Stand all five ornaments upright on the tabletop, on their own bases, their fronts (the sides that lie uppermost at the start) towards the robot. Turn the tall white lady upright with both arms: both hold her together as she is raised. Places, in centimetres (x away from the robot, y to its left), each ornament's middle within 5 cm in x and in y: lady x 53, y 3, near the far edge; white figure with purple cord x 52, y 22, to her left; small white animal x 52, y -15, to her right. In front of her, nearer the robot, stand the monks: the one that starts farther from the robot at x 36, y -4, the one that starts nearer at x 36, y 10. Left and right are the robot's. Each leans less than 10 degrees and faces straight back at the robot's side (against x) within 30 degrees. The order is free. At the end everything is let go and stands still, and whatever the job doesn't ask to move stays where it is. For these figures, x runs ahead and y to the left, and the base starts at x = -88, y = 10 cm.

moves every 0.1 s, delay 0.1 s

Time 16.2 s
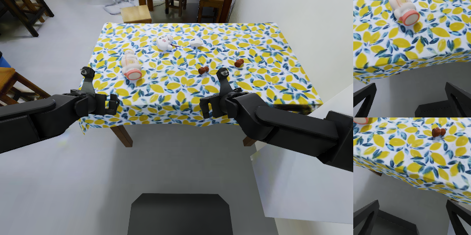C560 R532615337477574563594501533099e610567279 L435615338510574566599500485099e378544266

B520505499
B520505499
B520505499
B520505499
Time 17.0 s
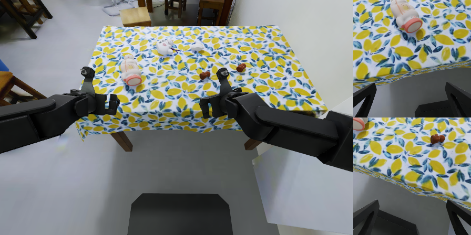C560 R533614336477574563594501533099e610566278 L435615337511574566599500485099e378544266

B520505498
B520505498
B520505499
B520505499
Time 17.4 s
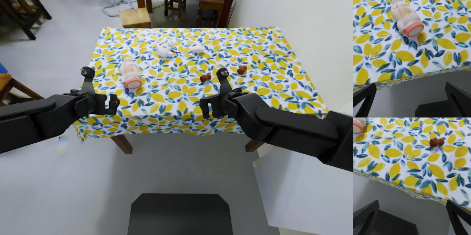C560 R534621336477574563594501534099e612573279 L436621337510574566599500485099e379550265

B520505499
B520505499
B520505499
B520505499
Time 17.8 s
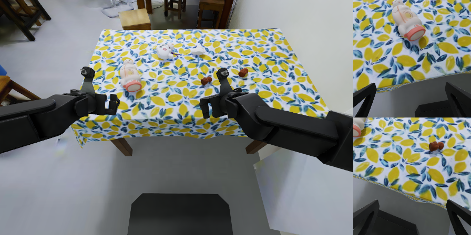C560 R532619337478574563594501533099e610571279 L435619339511574566599500484099e377548267

B520505499
B520505499
B520505499
B521505499
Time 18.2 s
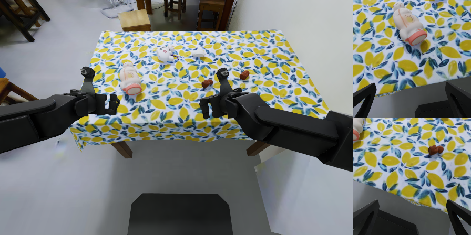C560 R533617336477574563594501534099e612569278 L436617336510574566599500485099e379546264

B521505498
B521505498
B520505499
B520505499
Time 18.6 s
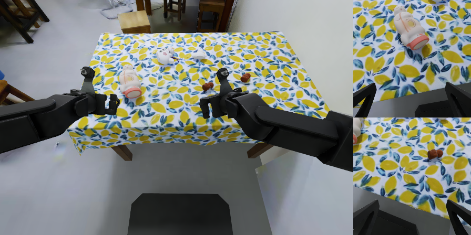C560 R534616336477574563594501533099e612568278 L436616337510574566599500485099e379545265

B520505499
B520505499
B520505499
B520504499
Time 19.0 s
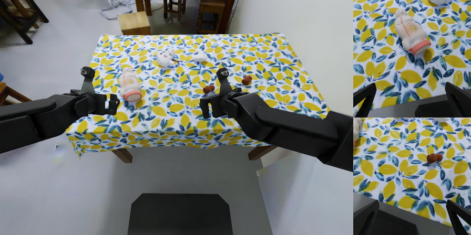C559 R533614338477574563594501533099e611565280 L436614338510574566599500485099e379543266

B520504498
B520504499
B520505499
B520505499
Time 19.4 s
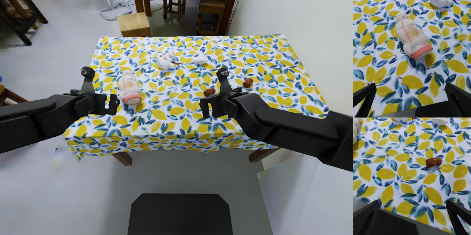C560 R531616336478574563595501533099e608568278 L434616338511574566599500484099e376545267

B520505499
B520505499
B520505498
B520505498
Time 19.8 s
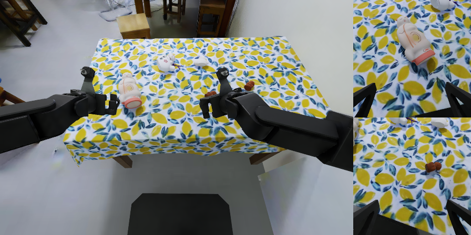C560 R536614337478574563594501533099e613566279 L438614338511574566599500484099e381543267

B520505499
B520505499
B520505499
B520505499
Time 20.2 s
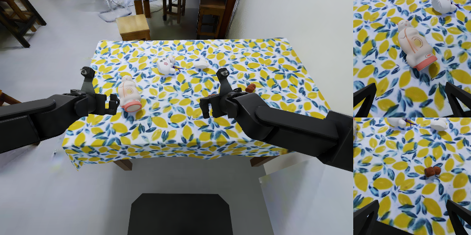C560 R533612336477574563594501533099e611564278 L435612337511574566599500485099e378541265

B520505499
B520505499
B520505499
B520505499
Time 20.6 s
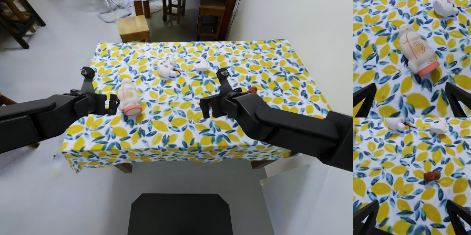C560 R533616337477574563594501534099e611567280 L435616338510574566599500485099e378545266

B520505499
B520505498
B520505498
B520505499
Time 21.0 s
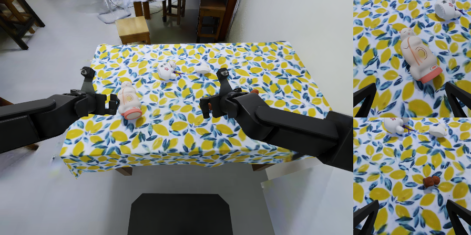C559 R539617337477574563594501533099e616569279 L441617339511574566599500484099e384546267

B520505499
B520505499
B520505499
B520505499
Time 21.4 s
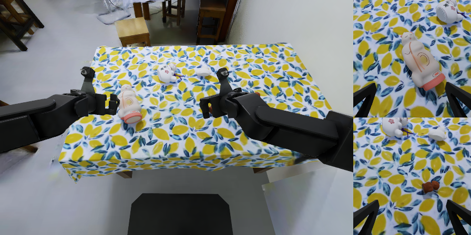C560 R533615336477574563594501534099e611567278 L435615337510574566599500485099e378544264

B520505499
B520505499
B520505498
B520505498
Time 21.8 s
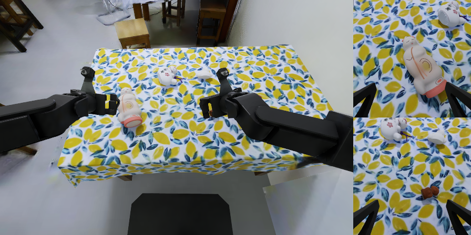C560 R532620337477574563594501533099e610572280 L435621338510574566599500485099e378550266

B520505499
B520505499
B520505499
B520505499
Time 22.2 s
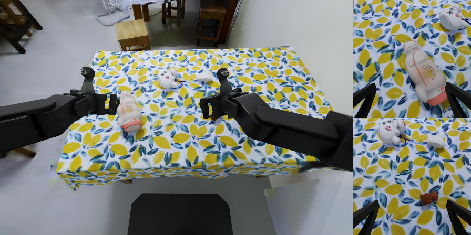C560 R535618336477574563594501533099e612570278 L437618338511574566599500484099e380547266

B520505499
B520505499
B520505499
B521505499
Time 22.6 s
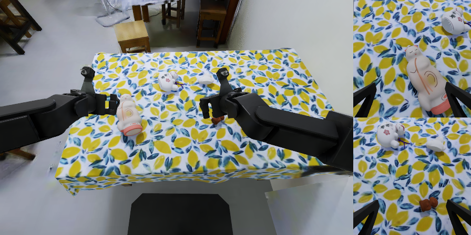C560 R533616334477574563594501533099e611568276 L436617336511574566599500485099e378546264

B521505499
B521505498
B520505498
B520505499
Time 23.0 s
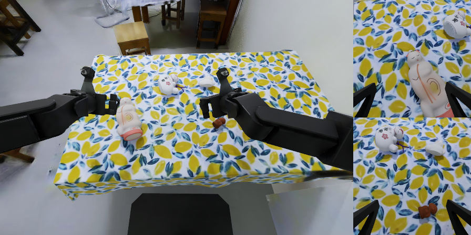C560 R533616338477574563594501533099e611568280 L436616339511574566599500485099e378545267

B520504499
B520504499
B520505499
B520505499
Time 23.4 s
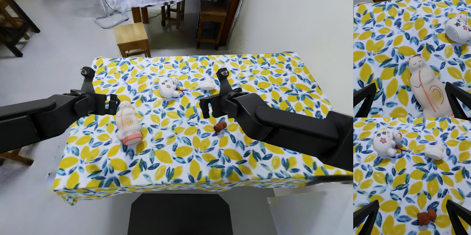C559 R533618337477574563594501534099e611569280 L436618337510574566599500486099e379547264

B520505499
B520505499
B520505498
B520505498
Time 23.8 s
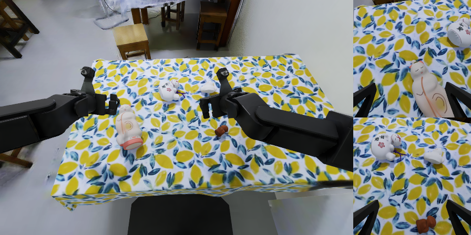C559 R535615337478574563595501533099e613567278 L438615338511574566599500484099e380544267

B520505499
B520505499
B520505499
B520505499
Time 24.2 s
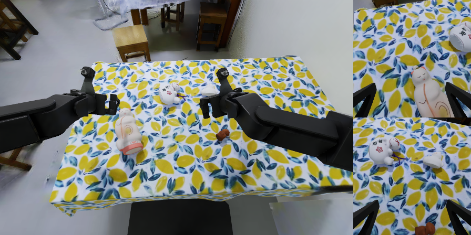C560 R535617336477574563594501534099e613569279 L438617337510574566599500485099e381546265

B520505499
B520505499
B520505499
B520505499
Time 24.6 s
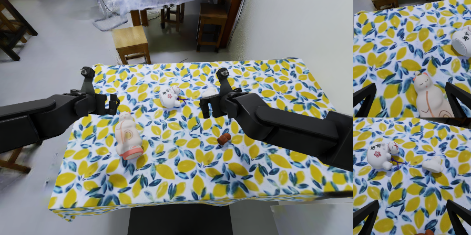C560 R531617335478574563595501533099e608569277 L433618337511574566599500484099e376547266

B520505498
B520505498
B520505499
B520505499
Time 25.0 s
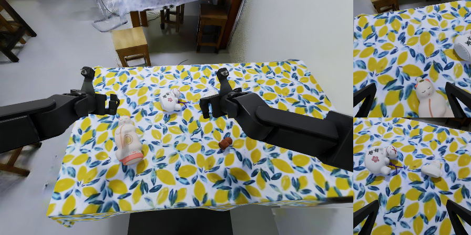C559 R530619341476574562594501535099e609571285 L433619341509574567599500487099e377548268

B520505499
B520505499
B520505499
B520505499
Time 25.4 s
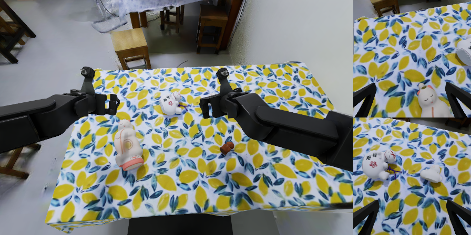C559 R533617337477574563594501534099e611568279 L436617337510574566599500485099e379546265

B520505499
B520505499
B520505499
B520505498
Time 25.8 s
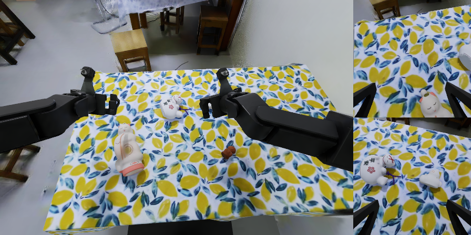C561 R534614335477574563594501534099e613565277 L437614335510574566599500486099e380543262

B520505498
B520505499
B520505499
B520505499
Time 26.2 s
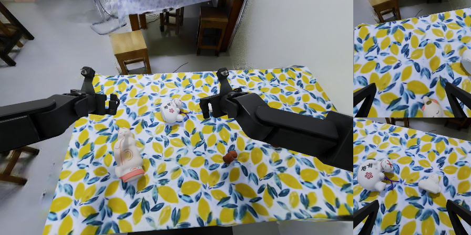C560 R533616335477574563594501534099e611568277 L435616336510574566599500485099e378545264

B520505499
B520505499
B520505499
B520505499
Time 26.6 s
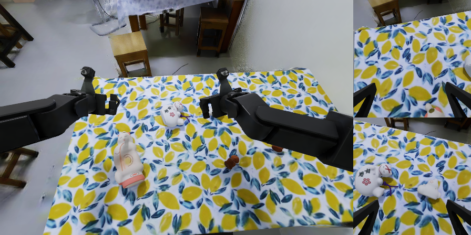C560 R533614337477574563594501533099e611566279 L436614338511574566599500485099e378543266

B520505499
B520505499
B520505499
B520505499
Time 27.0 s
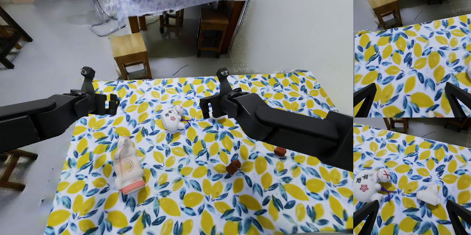C561 R532615335478574563594501533099e610567277 L435615337511574566599500484099e377544265

B520505498
B516504499
B511503499
B506502500
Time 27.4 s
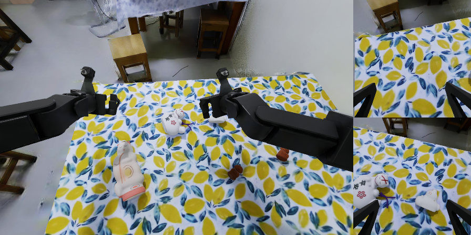C560 R535616333478574563595501533099e612568275 L437617335511574566599500484099e380546263

hold
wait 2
B505503499
B509506498
B513508498
